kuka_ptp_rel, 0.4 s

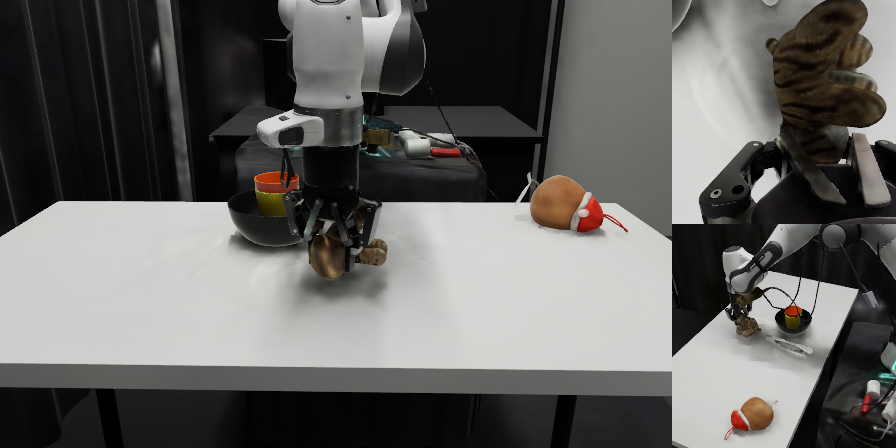R joints 6 47 -5 -89 2 136 23, 699 35 53, 0 0 -100, 36 93 0, 52. Camera 1425 80 373, -94 -5 -34, -5 100 -1

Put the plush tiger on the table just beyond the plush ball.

PTP_REL {A1 0.00, A2 -0.44, A3 0.02, A4 -0.14, A5 -0.06, A6 -0.31, A7 0.04}
GRIP(11.2)
